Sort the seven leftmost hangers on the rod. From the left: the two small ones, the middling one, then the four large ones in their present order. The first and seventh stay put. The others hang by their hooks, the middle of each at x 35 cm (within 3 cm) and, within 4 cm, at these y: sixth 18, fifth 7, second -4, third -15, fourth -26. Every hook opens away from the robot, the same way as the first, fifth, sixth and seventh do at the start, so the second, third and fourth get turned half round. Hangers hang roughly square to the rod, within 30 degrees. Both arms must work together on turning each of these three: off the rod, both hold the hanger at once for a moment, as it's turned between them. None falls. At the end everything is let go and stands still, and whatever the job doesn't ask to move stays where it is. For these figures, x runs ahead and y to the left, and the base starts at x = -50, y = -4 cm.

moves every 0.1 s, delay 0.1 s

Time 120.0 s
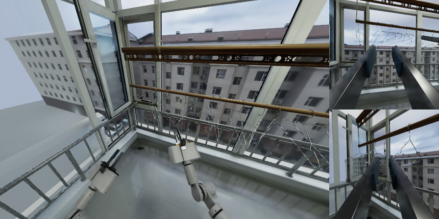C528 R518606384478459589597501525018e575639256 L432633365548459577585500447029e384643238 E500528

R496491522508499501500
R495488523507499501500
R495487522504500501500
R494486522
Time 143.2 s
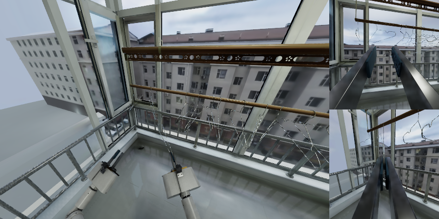C528 R511628353472477593596502529003e593642245 L433634365549459577584500446028e358633255 E500528

R535515452504498500499
R539512454503499500499
R542508456502499500499e543491469
R546505458502499500499e544487469
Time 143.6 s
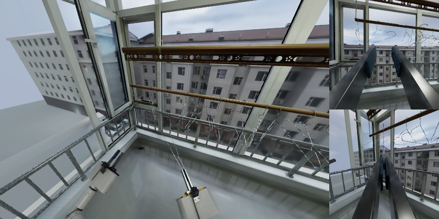C528 R527633332470472591595501532003e613641235 L433634365549459577584500446028e358633255 E500528

R548501460502501500499
R550497463
R551497464502501500499
R550497464
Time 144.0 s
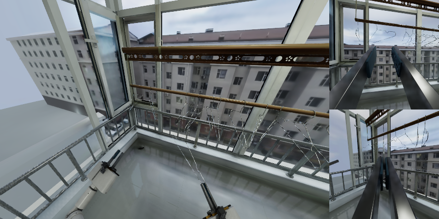C528 R548632316472469591595501530003e631633224 L433634365549459577584500446028e358633256 E500528

R548497466502500500499
R545497468
R534498475501501499499
R524499482e514486491
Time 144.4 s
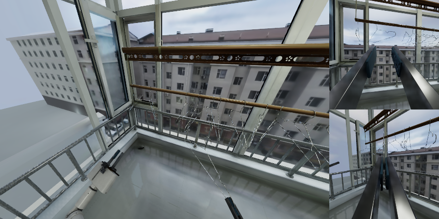C528 R567631302472467590595500530003e646623219 L433634365549459577584500446028e358633256 E500528

R513499491
R504500498
hold
hold
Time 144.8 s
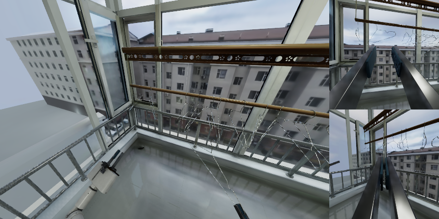C528 R572631298472467590596500530003e650619217 L433634365549459577584500446028e358633256 E500528

hold
L513498503
L526495507
L540490511
L551487514499501501500
L556486515
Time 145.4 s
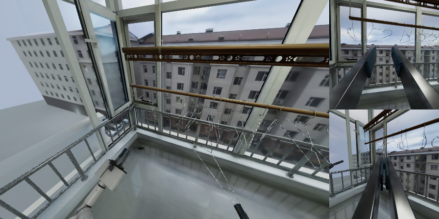C528 R572631298472467590596500530003e650619217 L446632368550461577584501446028e366636258 E500528

L556486516499501500500
L558485517498502500500
L559485516e552509510
L559485516499501500500e556506510
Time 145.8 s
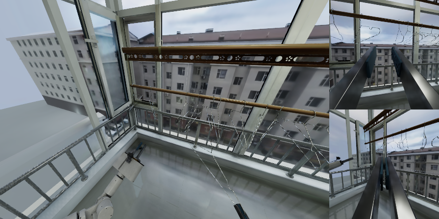C528 R572631298472467590596500530003e650619217 L471626375552462577583500444028e384640263 E500528

L558485516499501501500
L557486516499502500500
L557485516499502500500
L552483521
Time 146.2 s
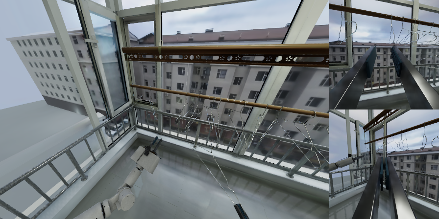C528 R572631298472467590596500530003e650619217 L495621382554464576582501443028e406640270 E500528

L547482524
L533486523
L521487521
L509492511
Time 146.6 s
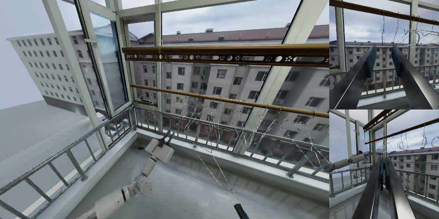C528 R572631298472467590596500530003e650619217 L513615391555465576581501442028e421633280 E500528

L502497503
hold
hold
hold
